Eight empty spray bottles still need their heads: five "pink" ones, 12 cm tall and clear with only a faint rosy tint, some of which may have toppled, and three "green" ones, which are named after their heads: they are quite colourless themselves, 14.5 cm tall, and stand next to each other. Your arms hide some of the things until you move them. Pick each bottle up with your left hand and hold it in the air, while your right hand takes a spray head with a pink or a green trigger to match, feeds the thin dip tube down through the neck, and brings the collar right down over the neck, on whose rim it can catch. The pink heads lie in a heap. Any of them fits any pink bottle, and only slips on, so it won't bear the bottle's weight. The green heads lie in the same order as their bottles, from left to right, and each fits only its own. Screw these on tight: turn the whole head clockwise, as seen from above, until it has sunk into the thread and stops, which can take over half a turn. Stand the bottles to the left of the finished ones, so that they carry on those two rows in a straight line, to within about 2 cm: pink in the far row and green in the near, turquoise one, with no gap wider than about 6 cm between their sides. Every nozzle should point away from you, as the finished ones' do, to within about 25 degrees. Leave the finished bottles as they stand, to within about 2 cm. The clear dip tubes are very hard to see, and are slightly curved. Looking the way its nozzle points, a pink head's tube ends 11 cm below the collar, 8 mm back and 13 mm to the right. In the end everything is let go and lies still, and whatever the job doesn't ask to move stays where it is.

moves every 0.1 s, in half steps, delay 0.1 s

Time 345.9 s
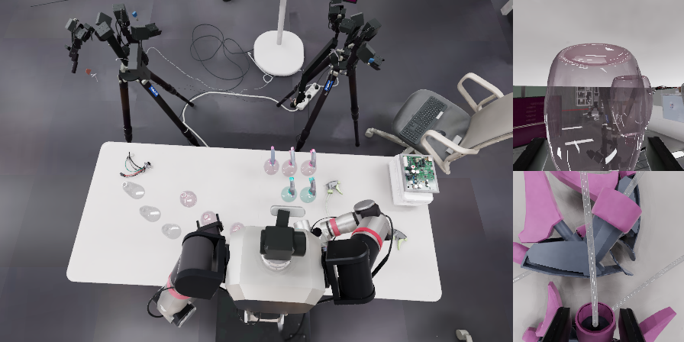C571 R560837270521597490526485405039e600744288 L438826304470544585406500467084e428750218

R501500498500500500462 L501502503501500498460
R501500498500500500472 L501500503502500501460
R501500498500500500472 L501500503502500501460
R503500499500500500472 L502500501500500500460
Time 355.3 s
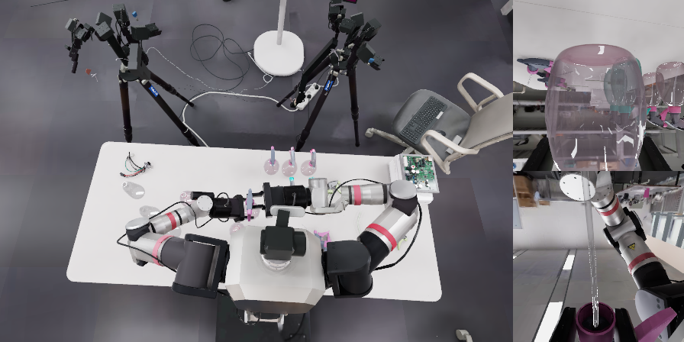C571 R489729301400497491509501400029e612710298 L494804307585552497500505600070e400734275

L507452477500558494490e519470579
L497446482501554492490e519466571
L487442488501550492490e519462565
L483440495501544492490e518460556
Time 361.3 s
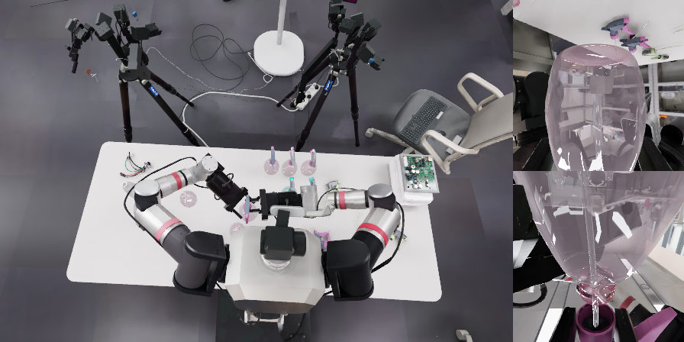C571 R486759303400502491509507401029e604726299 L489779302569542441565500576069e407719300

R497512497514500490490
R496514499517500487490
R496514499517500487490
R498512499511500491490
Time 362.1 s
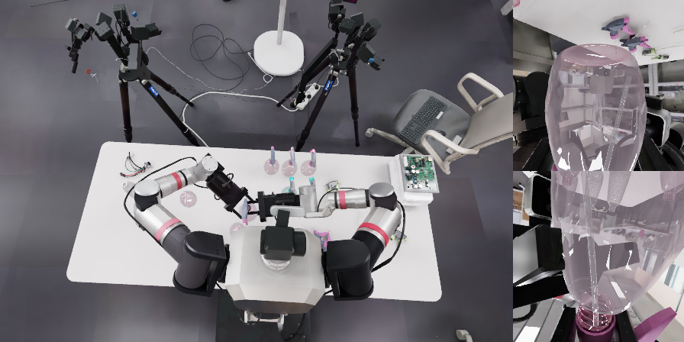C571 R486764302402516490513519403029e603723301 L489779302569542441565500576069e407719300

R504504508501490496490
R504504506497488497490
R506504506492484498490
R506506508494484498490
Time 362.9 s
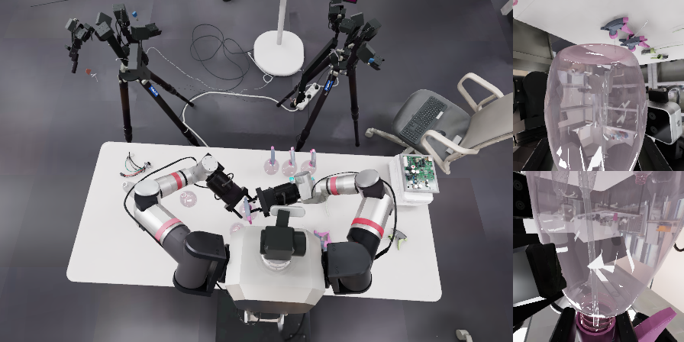C571 R487764302406504466534506406029e592718309 L489779302569542441565499576069e407719300

R502510507487490508490e483536495
R501512504495488503490e482528496
R499510504497486503490
R499508504497484503490
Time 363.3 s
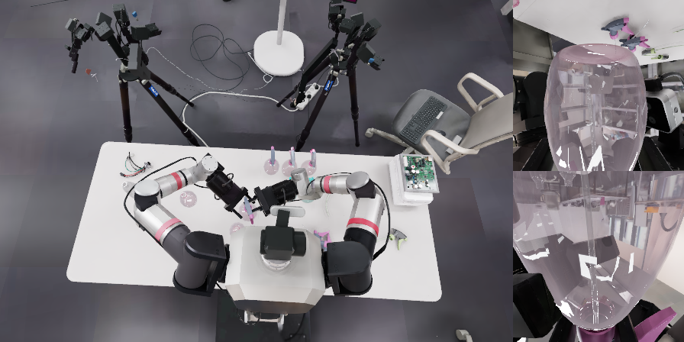C571 R487765302410496456544502410029e587724309 L489779302569542441565499576069e407719300

R498508506498490499490
R498510506
R501510504
R501510504
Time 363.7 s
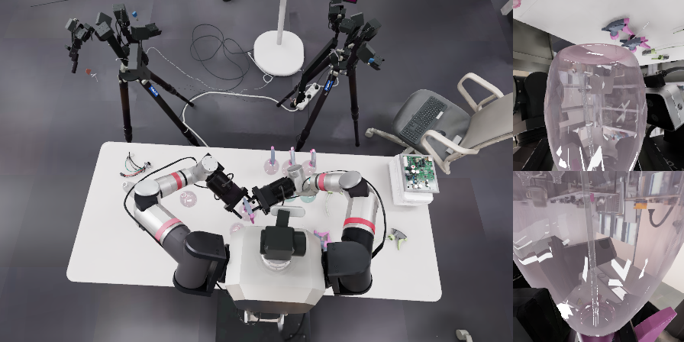C571 R486766302413495452548501413029e583725310 L489779302569542441565500576069e407719300

R501510504
R501508504
R501506504
R501504504
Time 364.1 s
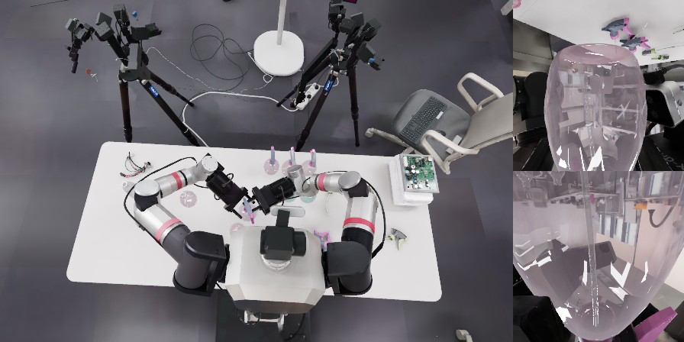C571 R486767302412496452548501412029e582725310 L489779302569542441565499576069e407719300

R501504504
R501504504
R501504504
R501504504
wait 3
R501502503500500500514
R501502503500500500510
R502502501500500500508
R499496496
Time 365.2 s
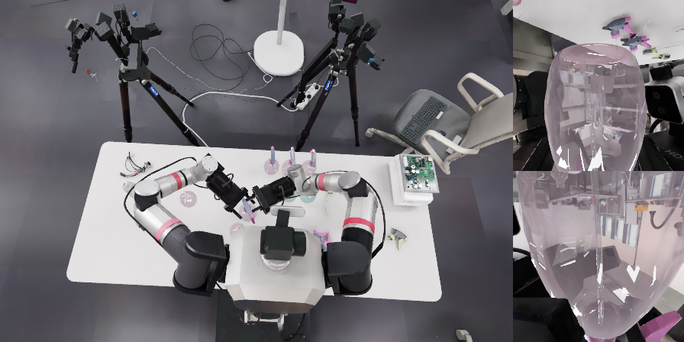C571 R487767303412496452548501412039e582725310 L489779302569542441565500576069e407719300

R499498496
hold
R510498503
R518498508
R514500509
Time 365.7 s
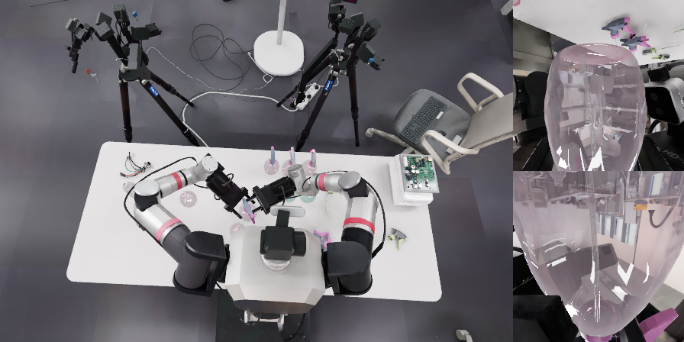C571 R488767304412496452548501412039e583725310 L489779302569542441565500576069e407719300

R512500508
R514498509
R516498509
R516492509
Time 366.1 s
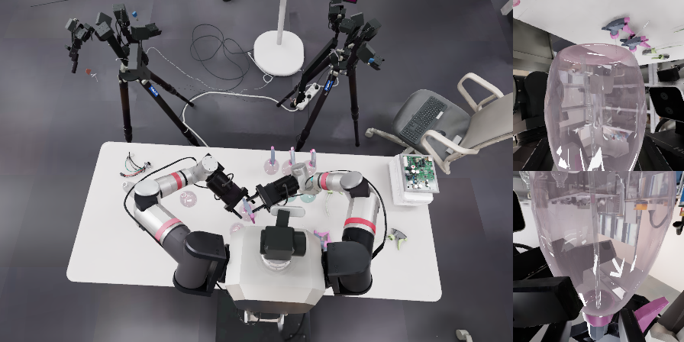C571 R491767305412496452548501412039e584724310 L489779302569542441565500576069e407719300

R518488510
R518484510
R518482510
R518482510
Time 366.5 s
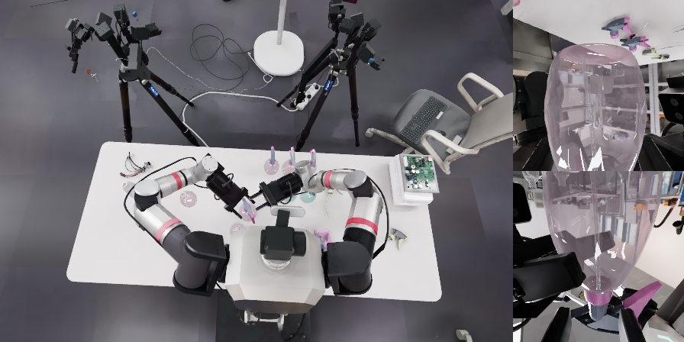C571 R495764307412496452548501412039e587722310 L489779302569542441565500576069e407719300

R518482510
R511488506
R504496501
hold
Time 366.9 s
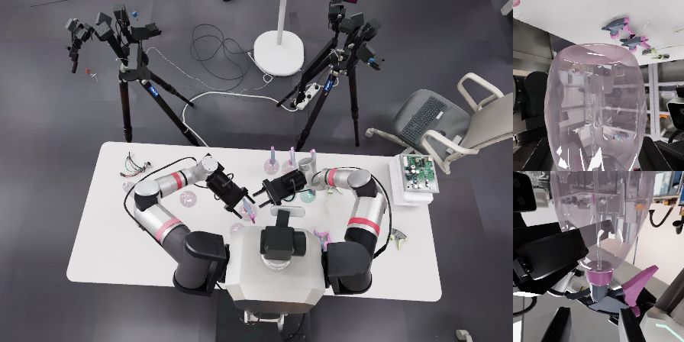C571 R497762308412496452548501412039e589720310 L489779302569542441565500576069e407719300

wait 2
R499500502498502499500e504500499
R500502506494512498500e517500493
R501504511489524494500e535500484
R503508511482534490500e550500476
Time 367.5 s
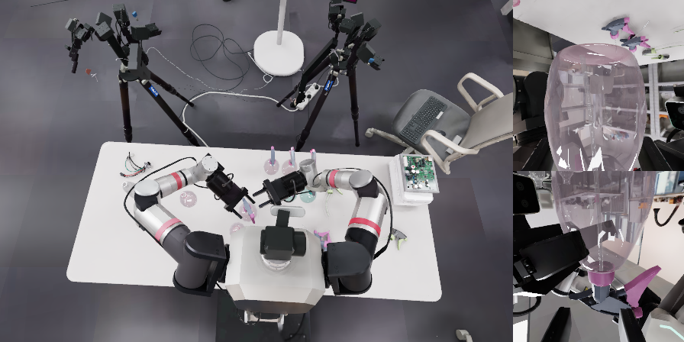C571 R497763309409496460540496409039e593720308 L489779302569542441565500576069e407719300

R509512511477540486500e561500467
R517518507474540483500e565498460
R523522499471540478500e567494456
R530526486468538475500e566490452
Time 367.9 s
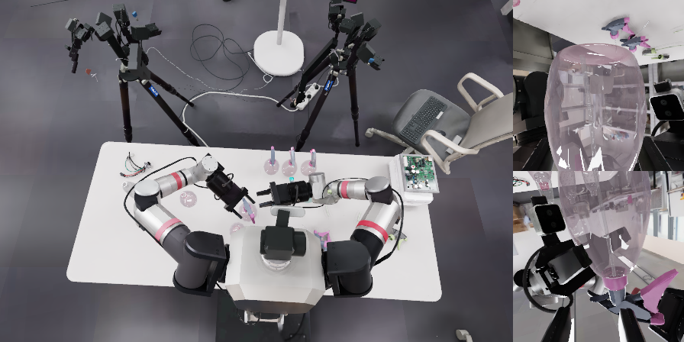C571 R500767311401504488510476404039e605719301 L489779302569542441565500576069e407719300

R535526476467532473500e560486450
R536524467469524473500e553484454
R531520464474518477500e542484461
R524514466478512483500e529488469
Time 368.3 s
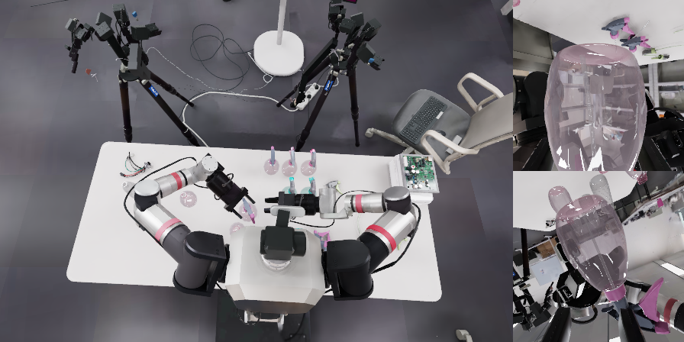C571 R507772305403523504486456411039e615717292 L489779302569542441565500576069e407719300

R514506475487506489500e517492480
R507502492495502496500e507496492
hold
hold
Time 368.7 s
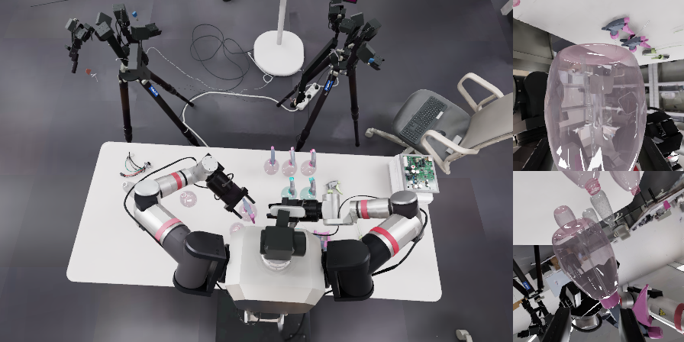C571 R509773302404528505482452414039e618715289 L489779302569542441565500576069e407719300

hold
hold
R501504503501502498500e501502498
R506518502501502492500e501502498
R513536500501502484500e501502498
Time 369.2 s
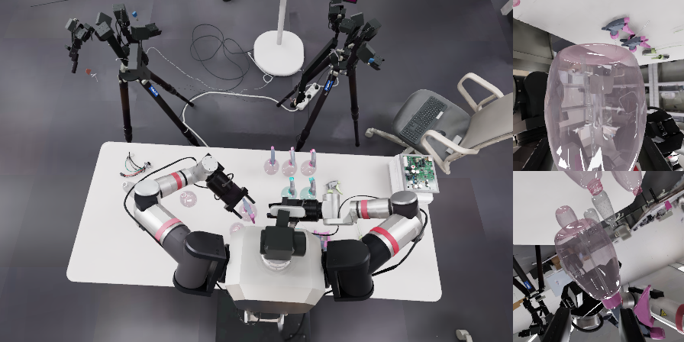C571 R509775302405530506480452414039e618716289 L489779302569542441565500576069e407719300

R521552498502500475500e501502496
R532568498502500467500e503502497
R543578497504500461500e503502497
R554584490501498456500e504502495
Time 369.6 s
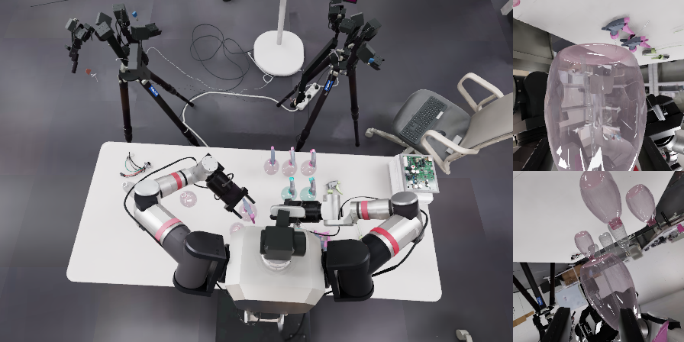C571 R516788302414551507469460414039e619716288 L489779302569542441565500576069e407719300

R566588483501496452500e504502495
R577586476499492449500e504502493
R588582469497490449500e504502493
R596574463494488448500e504502495
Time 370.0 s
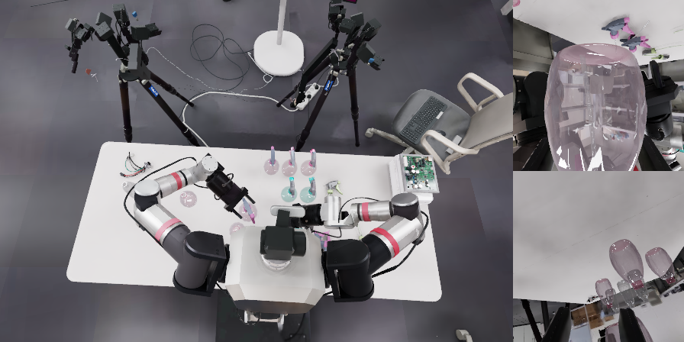C571 R532807298438579503461473412039e619716287 L489779302569542441565500576069e407719300

R604566456492484447500e504502493
R606552452491482451500e504502493
R606538452488482452500e504502493
R604528449486482453500e504502495
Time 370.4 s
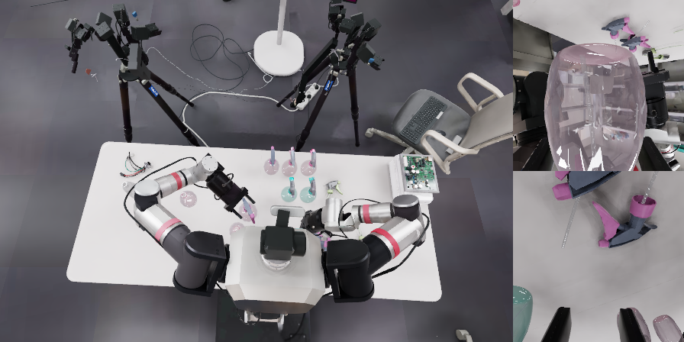C571 R555818288472596492465482408039e620717286 L489779302569542441565500576069e407719300

R595516453486482460500e501502496
R585506456486482464500e504500495
R576500459487484469500e504502495
R561496467486488477500e501500496
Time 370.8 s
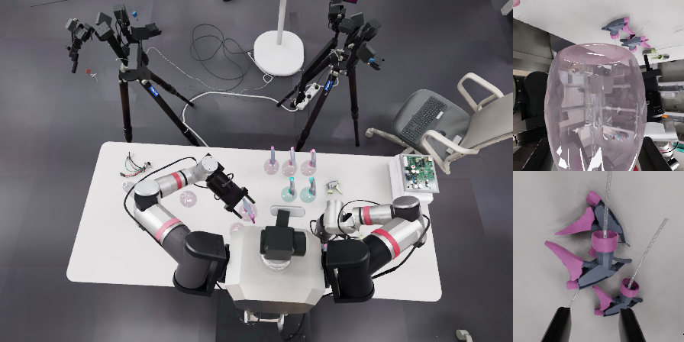C571 R573820280501598481472482406039e621717285 L489779302569542441565500576069e407719300

R543494476488492484500e501500498
R525496487495496490500e501500498
R510498495e500502500
hold
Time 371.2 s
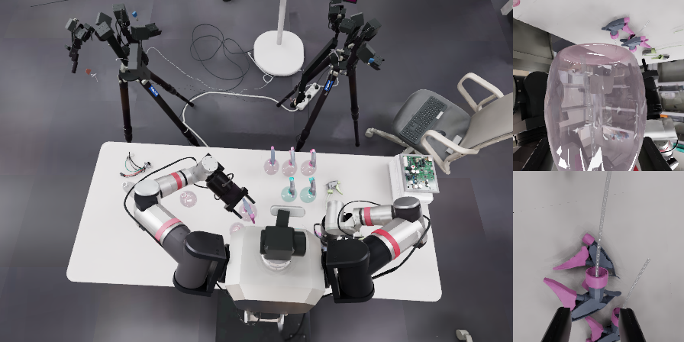C571 R579820277509597476473479406039e621717285 L489779302569542441565500576069e407719300

hold
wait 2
L503504505500498500490e500502500
L510512520503488503490e501502498
L518524542504476508490e499504497
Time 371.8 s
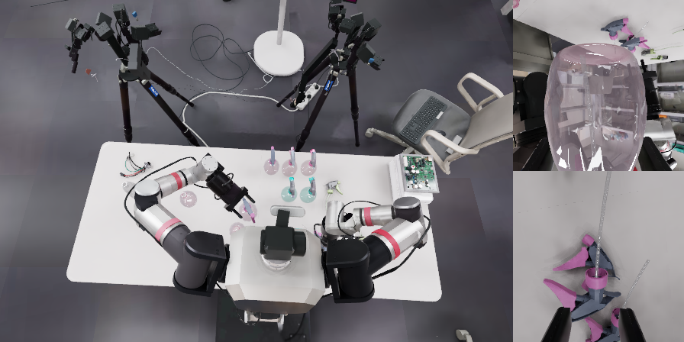C571 R579820276509597476474479406039e621717285 L490780304571543444562499578069e407719300

L521532559505464510490e497506495
L521538580506456513490e497506495
L516540593506448513490e498508493
L510540608509444511490e498508493
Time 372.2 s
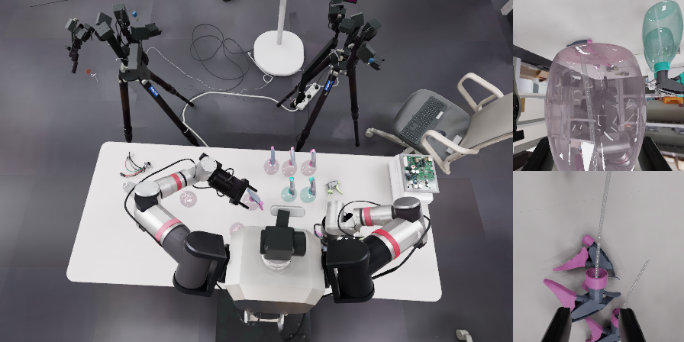C571 R579819276509597476474479406039e621717285 L494787321580552471534499594069e407720299

L498538613507440511490e498510493
L488534616507440511490e498510493
L477530612508442509490e498510493
L469522603509446505490e498508493
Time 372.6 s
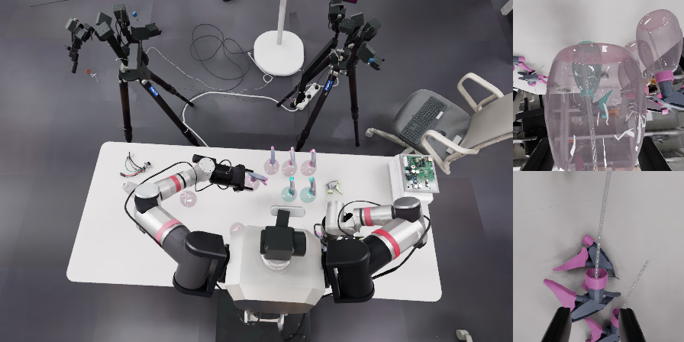C571 R579819276509597476474479406039e621717285 L492795346580559510491494599069e407722298

L463516589508450502490e498508493
L464512573504458501490e498506493
L471508552504470501490e499506496
L482504530504484501490e499502497
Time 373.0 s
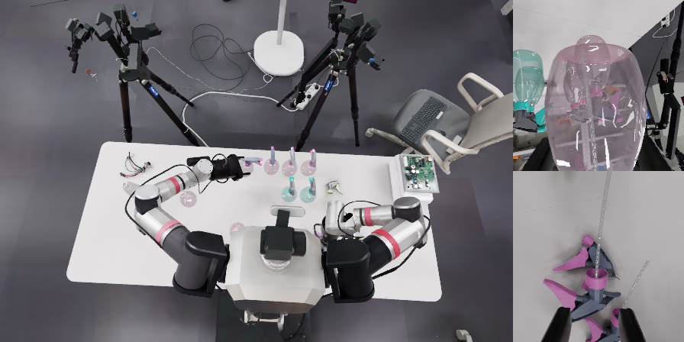C571 R579819276509597476474479406039e621717285 L485797362572559537462489592069e406723297

L493502510500494500490e501502498
hold
hold
hold
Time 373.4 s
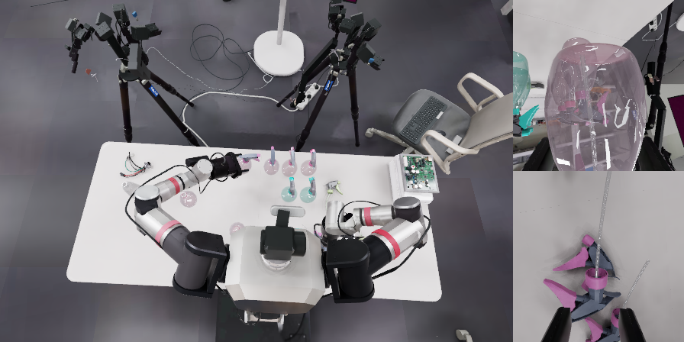C571 R579819276509597476474479406039e621717285 L484797363571559539460489591069e406724297

hold
L503502503500498500490e502504501
L506504513503492499490e506510502
L513510525504486495490e514520502
L516518536504478495490e523530505
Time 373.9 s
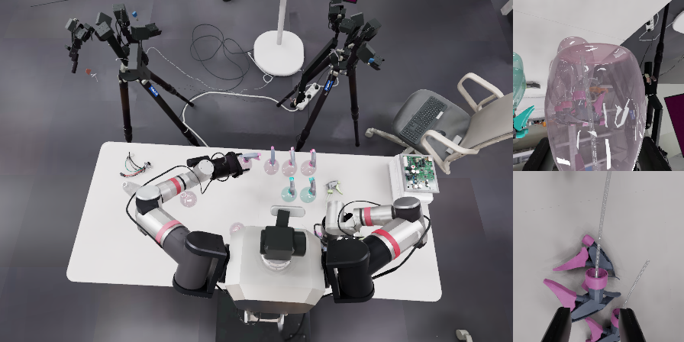C571 R579819276509597476474479406039e621717285 L485798366570557543455488588069e408726297

L519522546504472493490e530538505
L521524551507466492490e538544506
L521528551505460491490e545548504
L520530548506458489490e552552502
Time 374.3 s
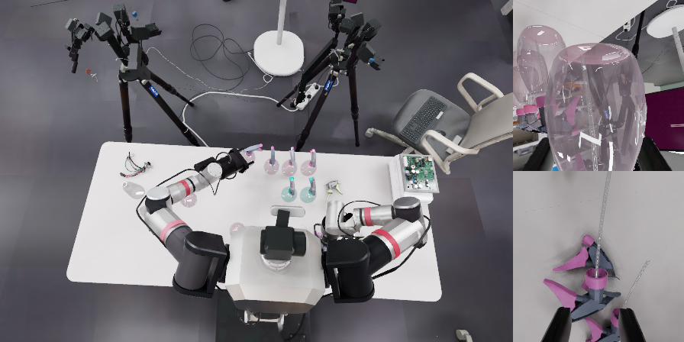C571 R579819276509597476474479406039e621717285 L489803377559551562434488574069e416735298

L516534543504454489490e558554497
L514532536506452489490e563554495
L510534526504450489490e568552492
L506534513503450490490e569550488
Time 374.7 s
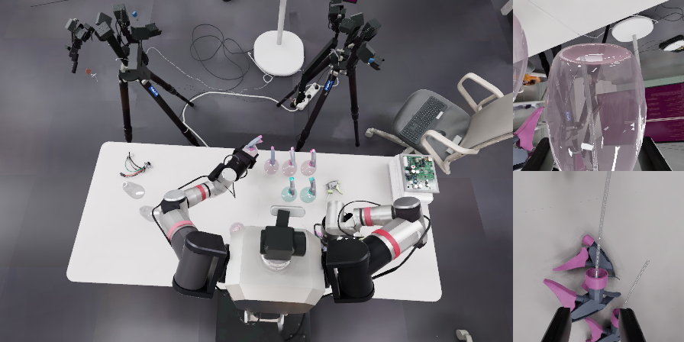C571 R579819276509597476474479406039e621717285 L491810385538545581411492545069e428745297

L502534501502450492490e570546485
L502532488501450492490e571540481
L499528477501452492490e569534480
L500526468500456494490e566528479
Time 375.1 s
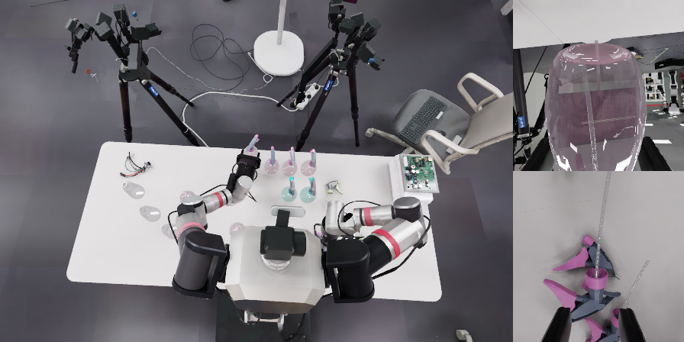C571 R579819276509597476474479406039e621717285 L491816384508542590401497510069e442754293

L498522461501460496490e562524478
L498516460501464496490e555520478
L498514460501470498490e548514480
L499510464500476500490e539510483
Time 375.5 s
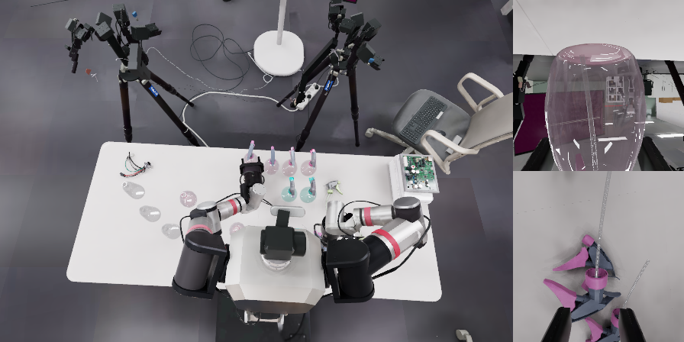C571 R579819276509597476474479406039e621717285 L490820376485542590401500483069e453758290

L500506473500482500490e529506488
L501502484500490500490e517502493
L500500494e505502497
hold
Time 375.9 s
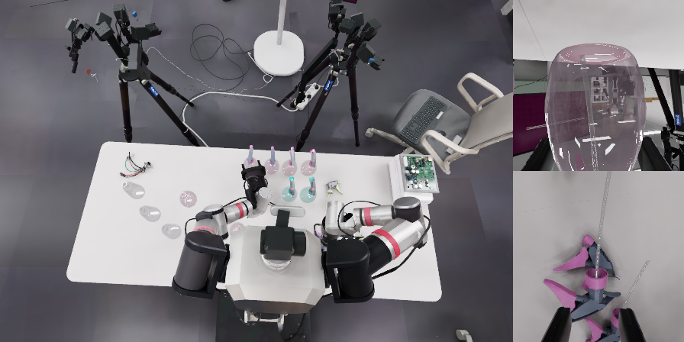C571 R579819276509597476474479406039e621717285 L490821372477542588403499475069e459759288

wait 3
L500508500
L500518500
L500518500
L501514503
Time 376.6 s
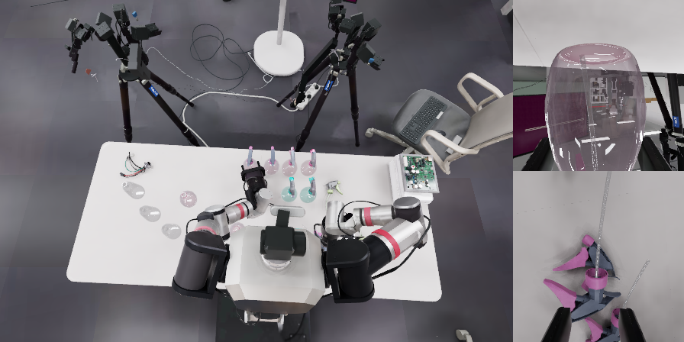C571 R579819276509597476474479406039e621717285 L489824372477542588403499475069e460759287

L501510503
L503508503
L503502503
L503498503
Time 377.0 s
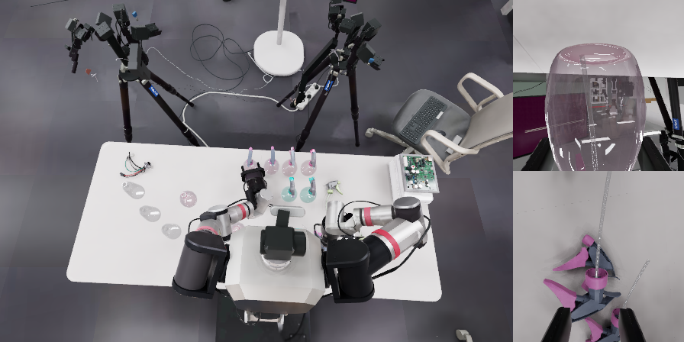C571 R579819276509597476474479406039e621717285 L489826372477542588403499475069e463759287

L503498503503500499517e503494509
L501498503502500501517
L501496504501500503515
L499498504
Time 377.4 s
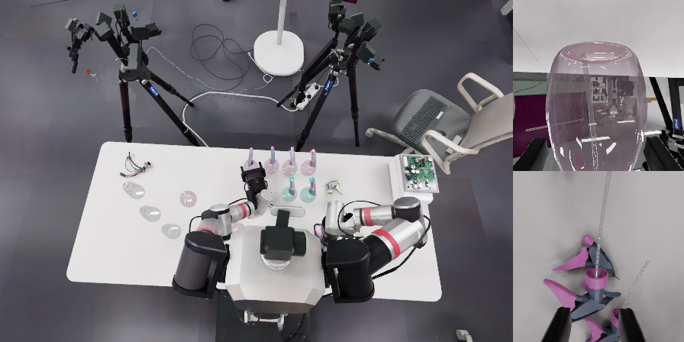C571 R579819276509597476474479406039e621717285 L489826372477541588403499475085e463758288

hold
hold
hold
L501494490
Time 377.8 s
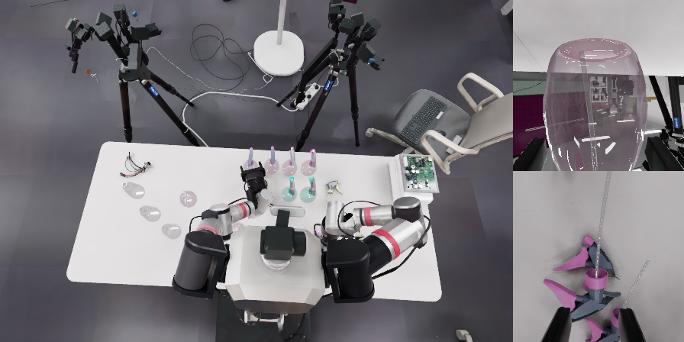C571 R579819276509597476474479406039e621717285 L489826372477541588403499475085e463758288

L504490480
L502496482
L502496482
L502490480
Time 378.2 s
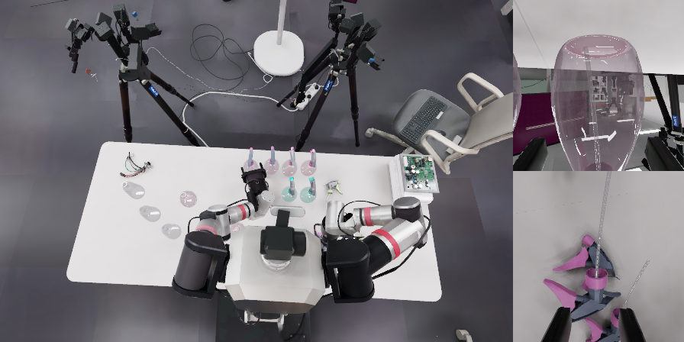C571 R579819276509597476474479406039e621717285 L491823369477541588403499475085e460759287

L504486476
L502484475
L502486475
L502486475
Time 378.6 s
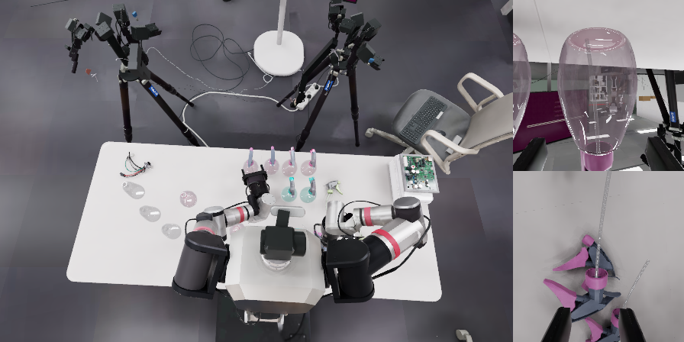C571 R579819276509597476474479406039e621717285 L492819365477541588403499475085e457760286

L504484476
L504484476
L500492485
L498502493
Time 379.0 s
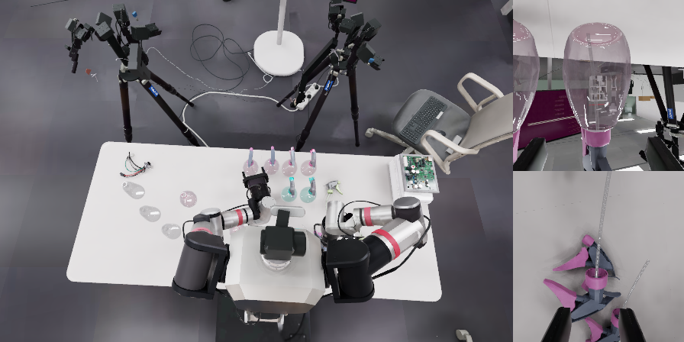C571 R579819276509597476474479406039e621717285 L493816361477541588403500475085e454761284

L497504497
L497502497
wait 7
L501502496499500497500e496502494
L501506484498502493500e487508481
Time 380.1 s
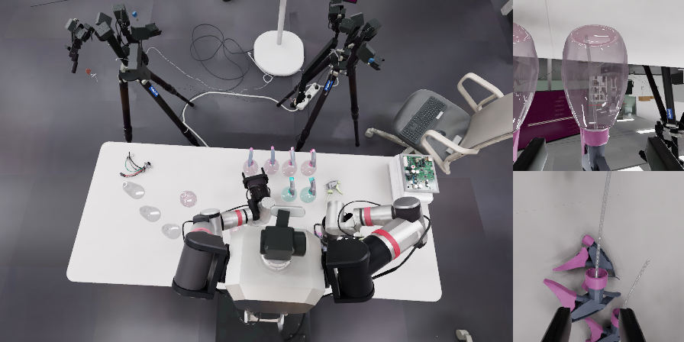C571 R579819276509597476474479406039e621717285 L492817360477542588403499475085e453762282

L497506470496500486500e477514461
L488504458495498484500e468520442
L475494454496494480500e463520425
L456480454500490481500e457516411
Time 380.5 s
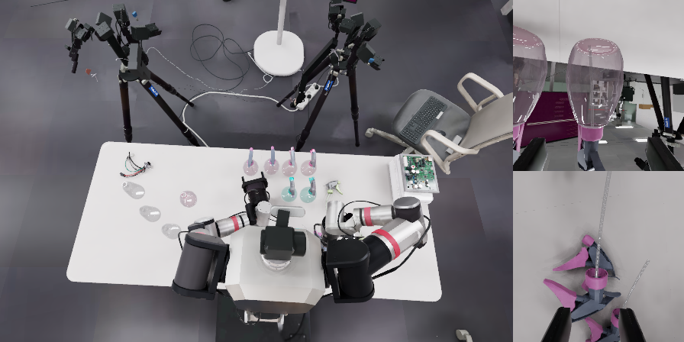C571 R579819276509597476474479406039e621717285 L491816353481546587404510474085e447764272

L431464459505488485500e455510399
L407450464510484488500e453502392
L385436465514480496500e458492390
L374422466516480503500e461482391
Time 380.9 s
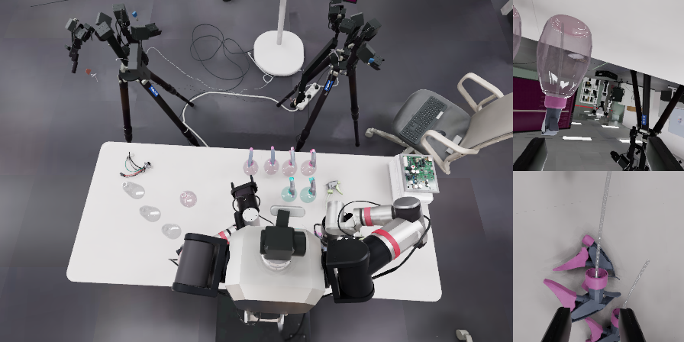C571 R579819276509597476474479406039e621717285 L473805345476541588408519466085e439765252

L370416467518482510500e465476399
L376416467517484514500e470470409
L395424466514486515500e478470426
L421438472510490514500e486476445
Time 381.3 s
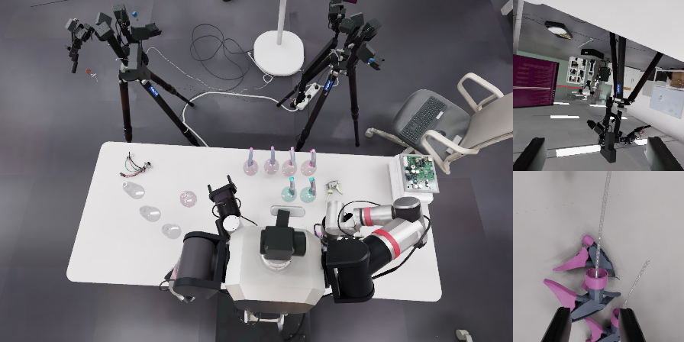C571 R579819276509597476474479406039e621717285 L449788339463527589411516458085e433761234

L455462483505494510500e491484468
L481484494e497494489
L496496499
hold
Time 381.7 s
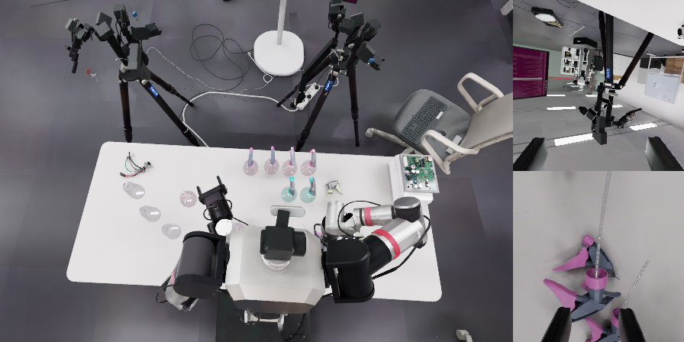C571 R579819276509597476474479406039e621717285 L443783336460524588411513456085e431758229

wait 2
L488522492496498499500e499498497
L459578470484490499500e497494491
L423636438471478499500e494492486
L401656409466472500500e493490483
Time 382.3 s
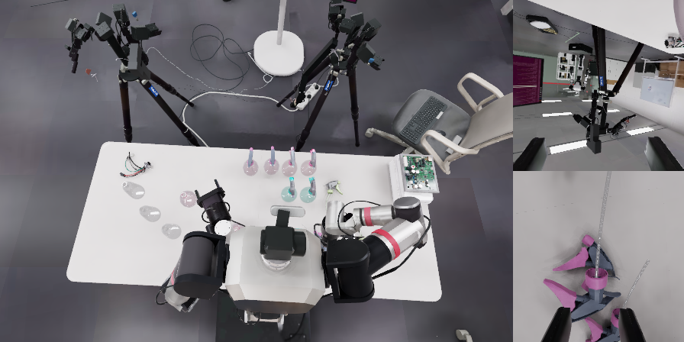C571 R579819276509597476474479406039e621717285 L436798330453533582415509448085e431757227

L401638401470472501500e493488483
L427588426480480502500e495492488
L469536467491492501500e497496495
L492508493
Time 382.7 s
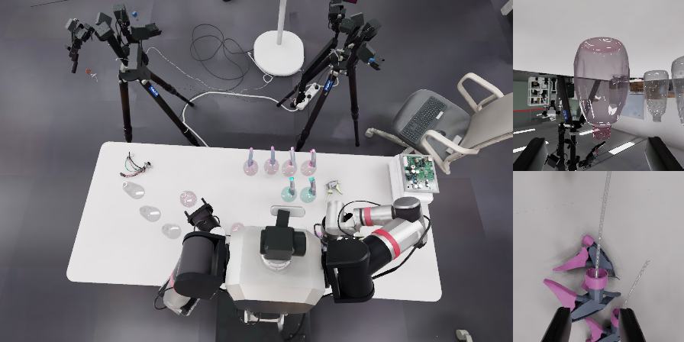C571 R579819276509597476474479406039e621717285 L421817316443544569423500436085e430756225

hold
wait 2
R501512496 L494504506
R502522494 L490508512
R501526490 L486510519
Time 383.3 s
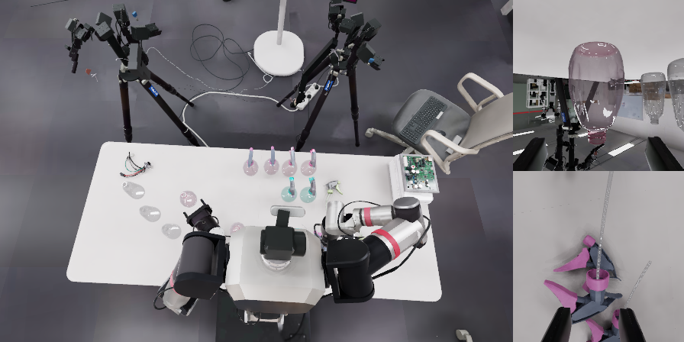C571 R579822276510597476474479406039e621718284 L420818317443544569423500436085e429756226

R502526492 L486510519
R502526492 L486508519
R502526492e500524485 L488510517
R501526490502498501500e501524484 L488510519
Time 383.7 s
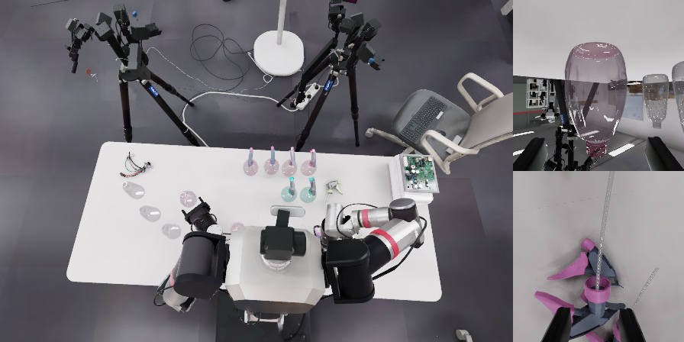C571 R580827275510597476474479406039e620722284 L418820320443544569423500436085e429757229

R501526492 L486510519
R501526492 L486508519
R502526492 L486508519
R502524492 L488510519
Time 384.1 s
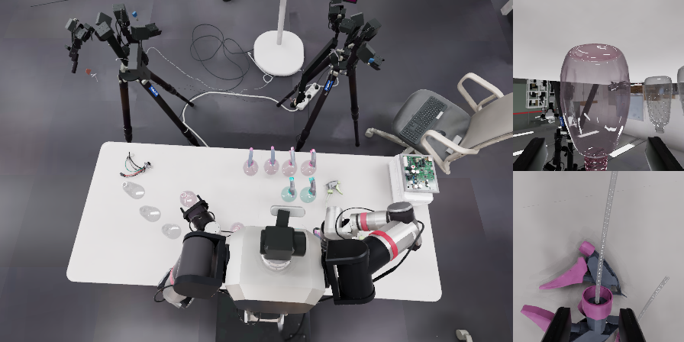C571 R581832274510597477474480405039e619725282 L415822323443544569423500436085e428758232

R501522492 L486510519
R500516494 L486508519
R500512494 L486508519
R501510496 L488508519
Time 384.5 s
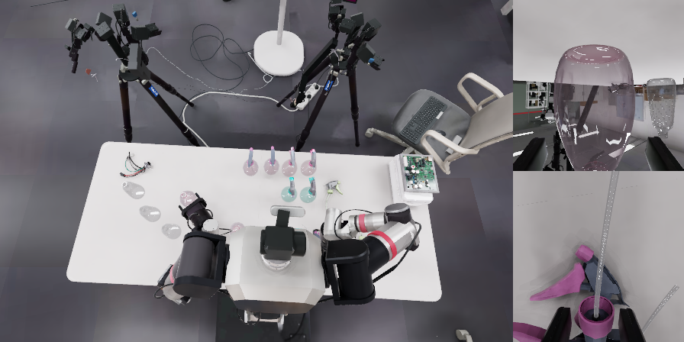C571 R581835273510597477474480405039e618728281 L412825326443544569423500436085e427758235

R499508496 L488508517
R499508497e502510488 L490506518
R499508496e502510488 L491506516
R501506498 L494504511
